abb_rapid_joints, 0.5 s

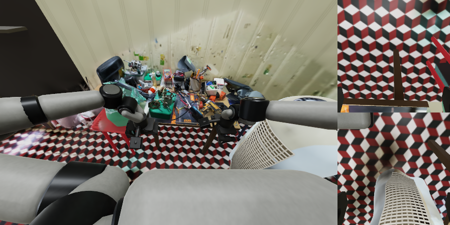R joints -54 72 -75 -140 -7 57 -56, 357 -179 183, 3 0 -100, 100 1 3, 90. L joints 45 118 67 -140 -1 -42 -68, 348 175 187, 2 1 -100, 2 100 1, 89. Torso joints 520. Base. Camera 68 58 631, 70 0 -72, 0 -100 0
T_ROB_R: MoveAbsJ [-54.4,72.3,-74.5,-140.5,-7.0,57.1,-56.5], vmax, fine, tool0;
T_ROB_R: g_MoveTo 89.6;
T_ROB_L: MoveAbsJ [44.6,118.2,67.3,-140.0,-0.8,-42.2,-67.9], vmax, fine, tool0;
T_ROB_L: g_MoveTo 89.4;
Set_torso [520.0];
Set_base [0.0,0.0,0.0];

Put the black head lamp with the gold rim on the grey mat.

T_ROB_R: g_MoveTo 89.4;
Set_base [24.7,4.3,-0.4];
